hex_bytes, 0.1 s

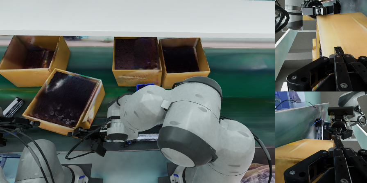R -312 799 202, -99 16 -2, -16 -98 7, 0. L -493 802 257, 99 10 7, -10 100 -1, 0. Camera 942, 3 87 50, 100 -3 0

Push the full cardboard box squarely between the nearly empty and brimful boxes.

7C480B7FB800800800FF07C57FD81980080480BFFF
